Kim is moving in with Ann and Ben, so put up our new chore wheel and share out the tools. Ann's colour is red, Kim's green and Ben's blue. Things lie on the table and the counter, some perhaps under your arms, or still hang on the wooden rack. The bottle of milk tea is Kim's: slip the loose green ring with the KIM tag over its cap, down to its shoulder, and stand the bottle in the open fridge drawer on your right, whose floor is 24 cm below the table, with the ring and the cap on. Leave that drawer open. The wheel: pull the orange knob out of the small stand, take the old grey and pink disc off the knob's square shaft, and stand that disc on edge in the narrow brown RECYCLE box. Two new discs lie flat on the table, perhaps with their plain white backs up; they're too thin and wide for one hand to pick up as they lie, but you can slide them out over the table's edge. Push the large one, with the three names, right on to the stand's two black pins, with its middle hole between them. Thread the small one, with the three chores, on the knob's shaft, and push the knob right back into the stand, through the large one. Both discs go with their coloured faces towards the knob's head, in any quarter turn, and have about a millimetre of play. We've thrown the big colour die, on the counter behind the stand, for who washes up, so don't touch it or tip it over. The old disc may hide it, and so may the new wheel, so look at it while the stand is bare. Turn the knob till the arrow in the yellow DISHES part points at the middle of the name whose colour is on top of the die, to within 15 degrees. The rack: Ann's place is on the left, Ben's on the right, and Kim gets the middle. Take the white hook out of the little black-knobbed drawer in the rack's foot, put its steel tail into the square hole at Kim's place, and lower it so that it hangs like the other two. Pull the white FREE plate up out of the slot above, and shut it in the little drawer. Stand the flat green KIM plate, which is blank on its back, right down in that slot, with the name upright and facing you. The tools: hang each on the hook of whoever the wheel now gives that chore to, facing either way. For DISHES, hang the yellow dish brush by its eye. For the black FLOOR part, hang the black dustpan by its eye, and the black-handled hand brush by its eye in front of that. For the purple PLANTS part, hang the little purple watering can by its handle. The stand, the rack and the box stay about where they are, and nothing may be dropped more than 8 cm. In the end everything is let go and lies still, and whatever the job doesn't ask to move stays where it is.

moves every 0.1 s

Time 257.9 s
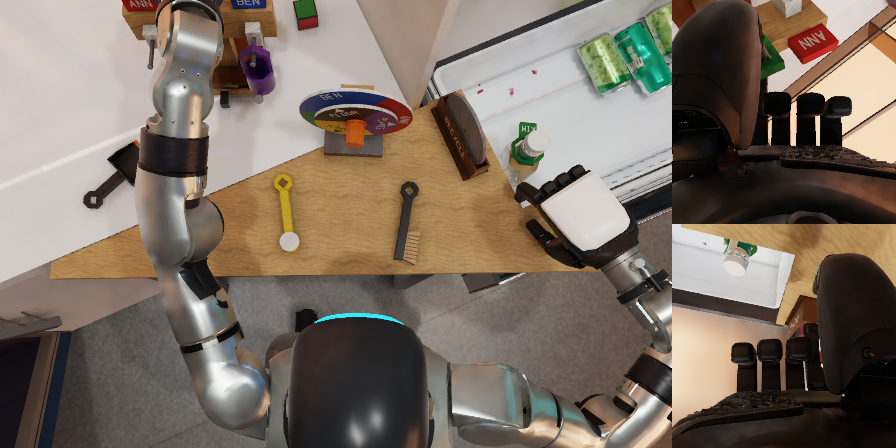C580 R569698293442580515451452572035e582675221 L449660353482596521487519403010e457641277

L503487502505501499494
L504489502503501499494
L503495501
L500501498
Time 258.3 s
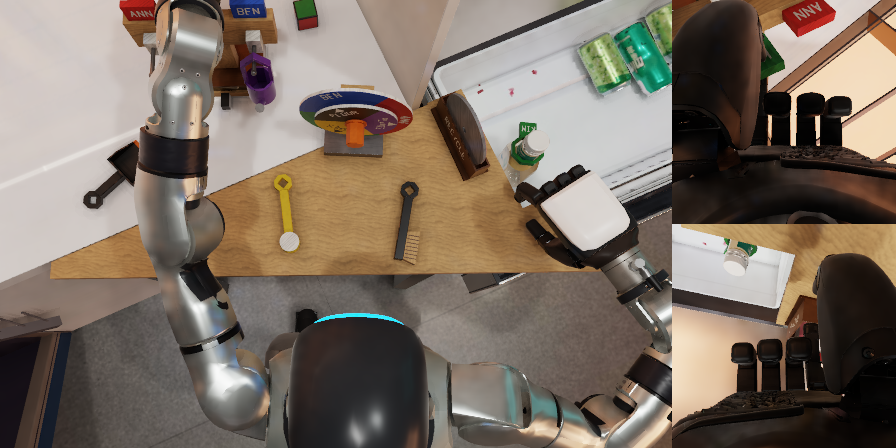C580 R569698293442580515451452572035e582675221 L451657354483595525486523404010e458640277

L498503498
L500502499
L499503499
L499503499
